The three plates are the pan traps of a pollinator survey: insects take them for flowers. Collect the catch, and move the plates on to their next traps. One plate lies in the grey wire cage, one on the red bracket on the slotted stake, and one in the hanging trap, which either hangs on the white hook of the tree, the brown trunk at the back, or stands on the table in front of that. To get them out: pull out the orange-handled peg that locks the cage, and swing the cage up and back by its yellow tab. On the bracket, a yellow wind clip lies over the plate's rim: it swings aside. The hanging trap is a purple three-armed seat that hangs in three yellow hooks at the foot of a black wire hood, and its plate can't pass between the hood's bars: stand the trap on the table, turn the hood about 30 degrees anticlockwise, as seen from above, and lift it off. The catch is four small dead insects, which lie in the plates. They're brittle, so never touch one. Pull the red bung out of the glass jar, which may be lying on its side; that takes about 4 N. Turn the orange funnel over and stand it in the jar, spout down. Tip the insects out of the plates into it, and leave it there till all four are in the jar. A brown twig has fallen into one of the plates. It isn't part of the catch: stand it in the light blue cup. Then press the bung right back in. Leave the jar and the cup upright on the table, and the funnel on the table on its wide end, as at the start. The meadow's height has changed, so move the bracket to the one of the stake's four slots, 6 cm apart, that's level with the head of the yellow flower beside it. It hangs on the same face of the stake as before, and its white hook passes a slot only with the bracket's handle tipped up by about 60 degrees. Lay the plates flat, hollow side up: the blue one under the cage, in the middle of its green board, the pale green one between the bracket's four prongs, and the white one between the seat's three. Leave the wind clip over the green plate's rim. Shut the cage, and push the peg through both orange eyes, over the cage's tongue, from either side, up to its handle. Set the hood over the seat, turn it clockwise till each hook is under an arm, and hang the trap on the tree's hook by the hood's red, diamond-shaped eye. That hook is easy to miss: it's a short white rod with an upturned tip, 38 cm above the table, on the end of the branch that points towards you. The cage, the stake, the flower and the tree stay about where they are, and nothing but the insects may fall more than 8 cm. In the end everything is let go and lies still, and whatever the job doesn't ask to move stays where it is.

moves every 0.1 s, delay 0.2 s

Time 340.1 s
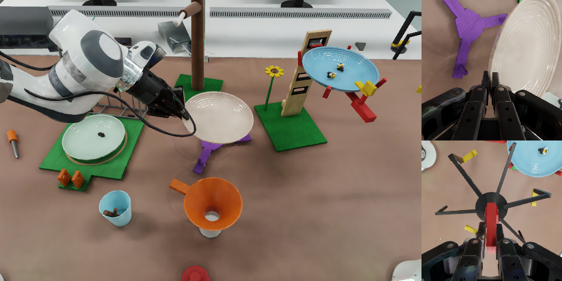C549 R643536388500600500463500593011e636511280 L493632386564576507577436500003e394517307

L491541532499492496498
L491534527500492497498
L491534524500493498498
L492531519500493498498
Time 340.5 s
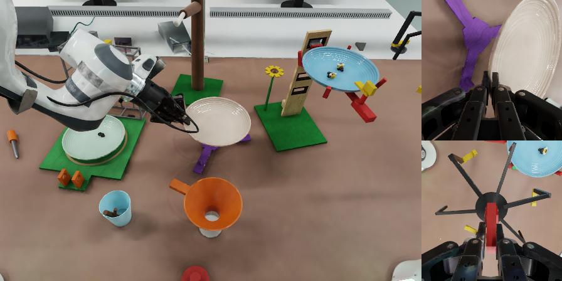C549 R643536388500600500463500593011e636511280 L493643392567574508574433502003e398521315

L492529517500493499498
L491526515500493499498
L490522514500493500498
L490518512500493500498
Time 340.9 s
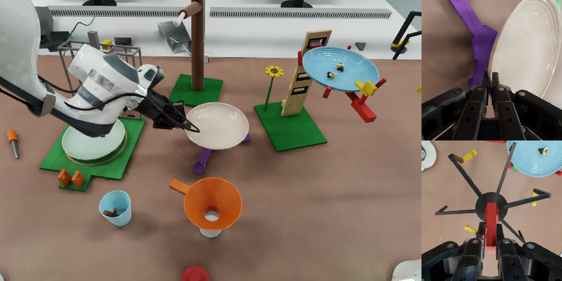C549 R643536388500600500463500593011e636511280 L493651395568573508573432503003e400526322

L490515510500494500498
L489513509500494500498
L489512508500494501498
L489512508500494501498
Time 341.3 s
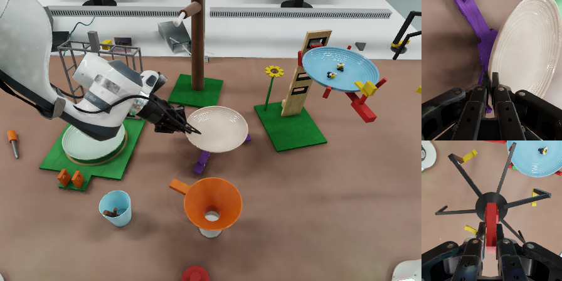C549 R643536388500600500463500593011e636511280 L493657396569572508572431504003e402529326

L489513508500494501498
L489511507500494501498
L488508507500494501498
L488506507500494501498
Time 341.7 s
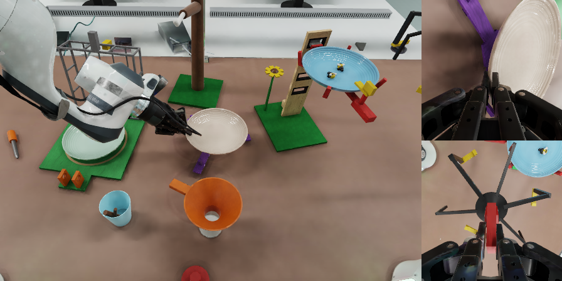C549 R643536388500600500463500593011e636511280 L493659396568572508572431504003e403531327

L488503507500494500498
L488503507500494500498
L488503507500494500498
L488503506500494501498
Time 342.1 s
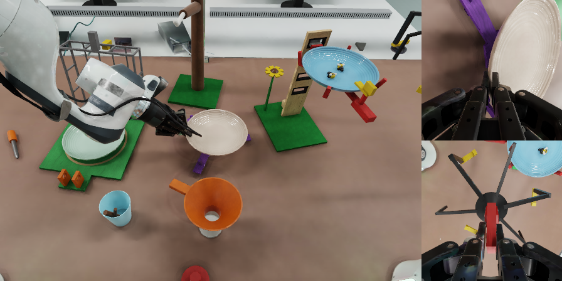C549 R643536388500600500463500593011e636511280 L493660397568572508572431504003e403531328

L488503506500494501498
L488503506500494501498
L488503506500494501498
L488503506500494501498
L488503506500494501498
L490503503500495501498
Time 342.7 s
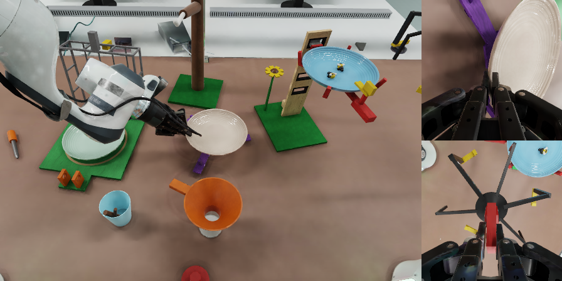C549 R643536388500600500463500593011e636511280 L493660397569572509572431504003e403531328

L493502500
L496501498
L497501497
L497501497
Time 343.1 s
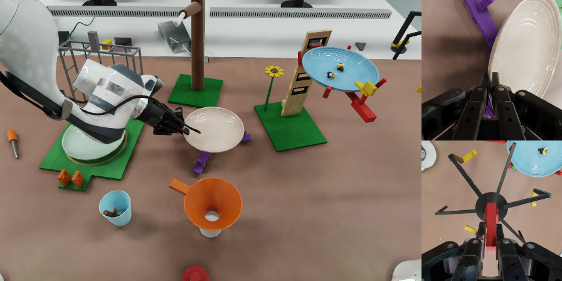C549 R643536388500600500463500593011e636511280 L491661399568573512572431507003e403531328

L497501497
L497501497
L497500497
L497500497
L497500497
L497500498
L497500497
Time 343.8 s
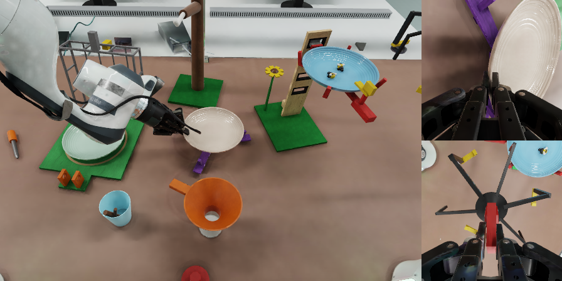C549 R643536388500600500463500593011e636511280 L491661399567573513573432508003e403531328

L497500497
L497504498
L497508499500501499498
L497512500
L498515500
L500511500
L503509501
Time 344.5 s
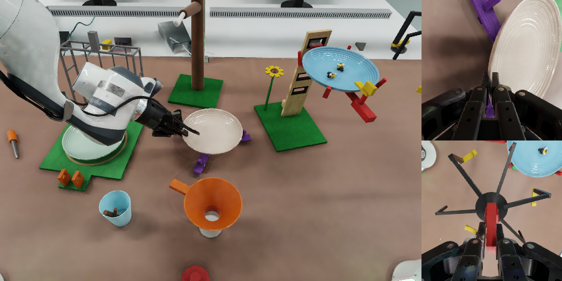C549 R643536388500600500463500593011e636511280 L490664399567573513573432507003e403532329

L504507502
L505507503
L505507503
L505508503
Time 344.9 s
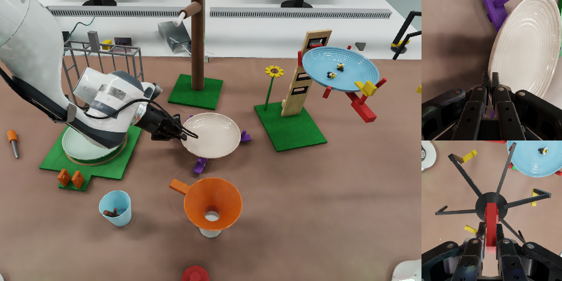C549 R643536388500600500463500593011e636511280 L489667398567573512573432507003e403534331

L504508504
L504505504
L504503504
L504501503
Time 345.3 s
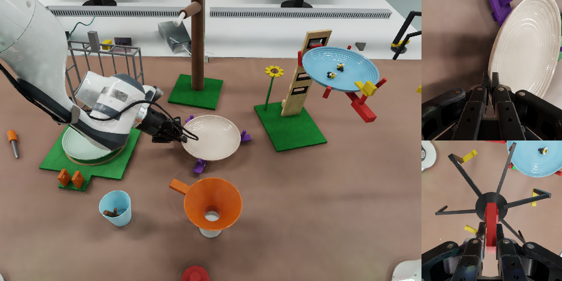C549 R643536388500600500463500593011e636511280 L489670398567573512573432507003e404535332

L503501503
L503501503
L503501503
L503501503
L503501503
L503501502
L502501502
hold
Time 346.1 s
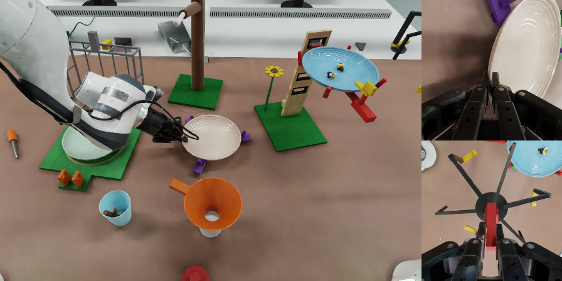C549 R643536388500600500463500593011e636511280 L490670398567573512573432507003e404536333

hold
hold
L500500500500500500518
L500500500500500500518
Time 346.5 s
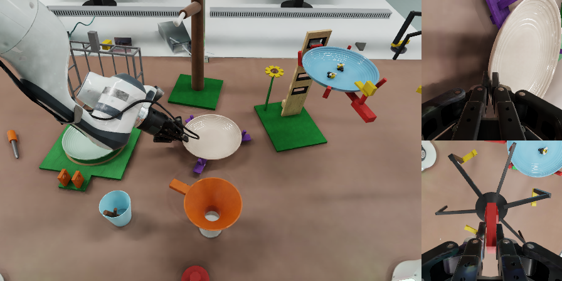C549 R643536388500600500463500593011e636511280 L490670399568572512572431507003e404536333

L500500500500500500518
L500500499500500500505
hold
hold
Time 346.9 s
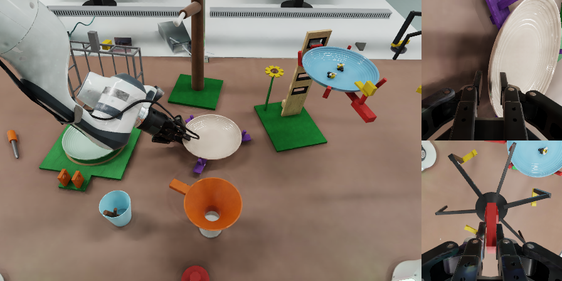C549 R643536388500600500463500593011e636511280 L490670399568572512572431507021e404536333

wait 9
R495498492 L494495499
R490496484500499500490 L490490498
R482493472500497500490 L486486497
R476490461500496500490 L483482496
R473489454501496500490 L481479493
R471490451501496500490 L479477492
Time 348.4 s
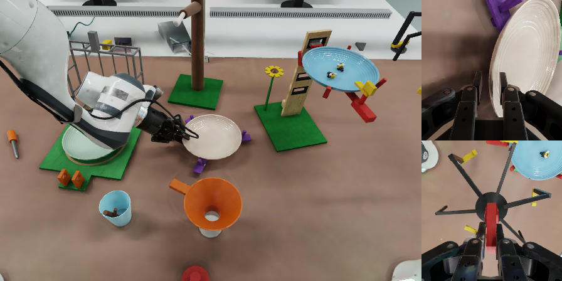C549 R641535385500600499462501592011e636512278 L489670400568572513572431507020e404536333

R471492451501496501490 L479477490
R470494452501495501490 L478478490
R477498464500497501490 L482483490
R475498468500496500490 L481482491
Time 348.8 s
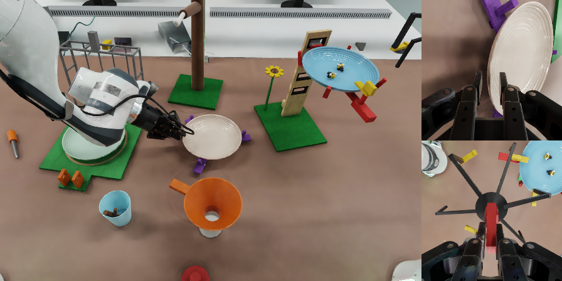C549 R633530372501600500457500590011e634513270 L486665400568572514571430507020e402533330

R471498469500496501490 L480480491498501502500
R465496467499495501490 L478478492498501502500
R472497473500497501490 L481480492497501501500
R469496475500496500490 L478473494497501501500
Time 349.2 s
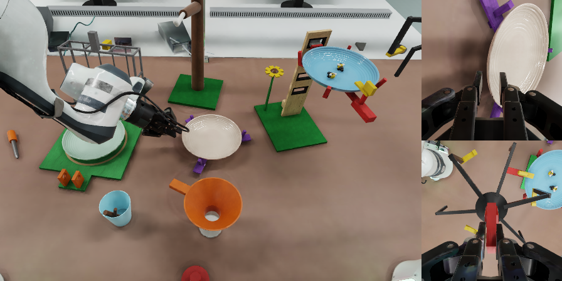C549 R626528363501600500452500588011e633515263 L483662400568571514572430506020e400530328

R466495477500495501490 L474467496497501501500
R459494477500494501490 L471461499
R468494482500496501490 L474466497
R466492485500496501490 L473464496
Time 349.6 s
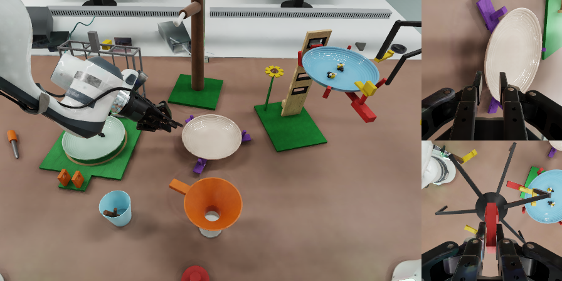C549 R616526357501600500447500585011e633516260 L479655401569571513571430505020e397526324

R463490486500495501490 L472463495498500502500
R457489487499494501490e508496509 L470460497497500502500
R466490490499495501490e509496510 L473467496497500502500
R464491494499494501490 L473466496497500502500
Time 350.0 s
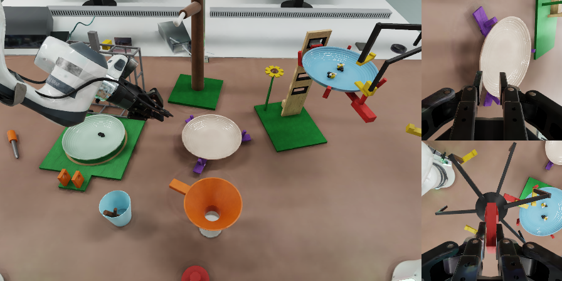C549 R605525352501600501442499581011e632517259 L474646403569571514571430505020e392521318

R461492498498494501490 L472466496498500503500
R454492500498493501490 L471464497498500503500
R463493502498495501490 L475470496498499502500
R461493504498494501490 L477475494497499502500
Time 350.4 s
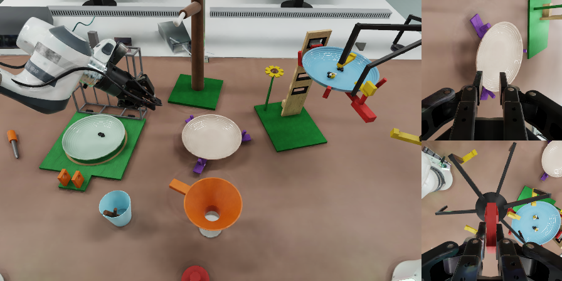C549 R594524349501600502436499577011e633516260 L468636405569571513571430505020e388518313

R459494506498494501490 L480481493497499503500
R453494507499493501490 L481484493497500503500
R461494506499495502490 L484487493498500503500
R459496508499494502490 L486492493498500503500
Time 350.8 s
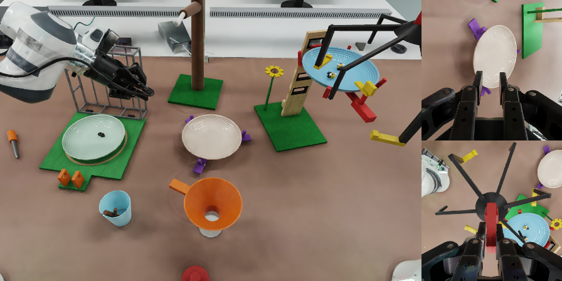C549 R583524349502600501431500572011e631515265 L464628406570570513570429505020e385516308

R458497510499494502490 L488495492497499503500
R452498512500493502490 L489498491497499504500
R460498510500495502490 L489498492497499504500
R460501512500495502490 L489498492498500503500
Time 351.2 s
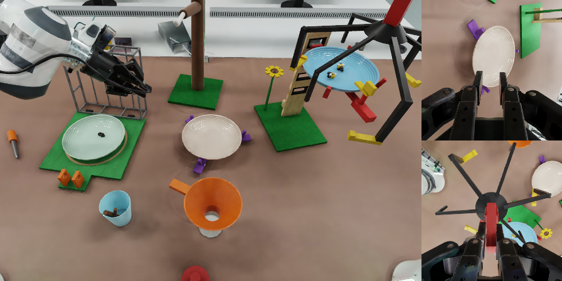C549 R572524351502600501425501567011e630513271 L463626406570570513570429505020e385515307

R460504515500495501490 L490497492498500503500
R457507518500494501490 L490497492498500503500
R466505516500495500490 L490497493498500503500
R467509519501495500490 L490497493498499503500
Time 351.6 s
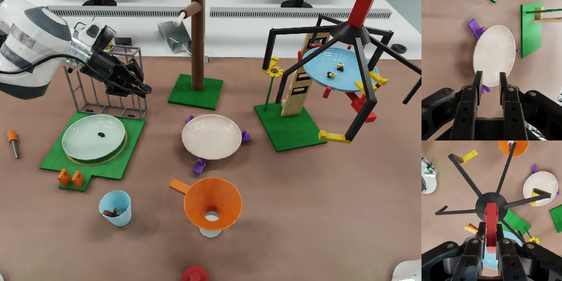C549 R560526353500600500421500561011e628512277 L463627406570570513570429505020e385515307

R467511522502495499490 L490497493498499503500
R464515524502495499490 L490497493498499503500
R470512519502497499490 L490497493498499503500
R471515521501497499490 L490497493498499503500
